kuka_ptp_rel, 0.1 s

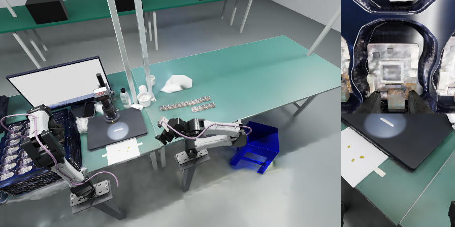R joints 69 23 32 -47 23 17, 130 -156 199, 62 53 -58, 65 -76 0, 88. L joints 13 99 88 -80 -4 -78, 298 391 171, -4 7 -100, 100 2 -4, 22. Camera -377 -16 1021, 58 -23 -78, -37 -93 0

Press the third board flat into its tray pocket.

R: GRIP(89.2)
L: PTP_REL {A1 0.05, A2 0.19, A3 0.26, A4 -0.04, A5 -0.01, A6 0.04}
L: GRIP(21.6)
